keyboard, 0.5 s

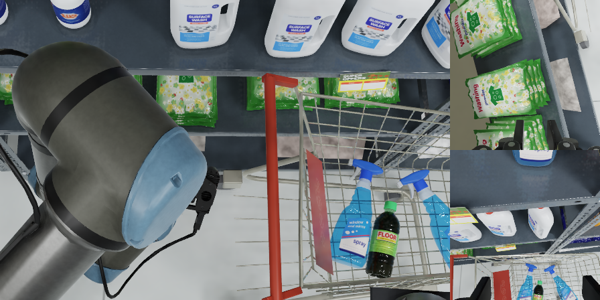R 480 600 352, 3 89 45, 100 0 -6, 88. L 1 1162 333, 14 82 55, -24 57 -79, 26. Camera 717, 8 96 28, 100 -8 0

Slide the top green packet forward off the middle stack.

L> a2 f95 w55 i16 q1 l5 x1
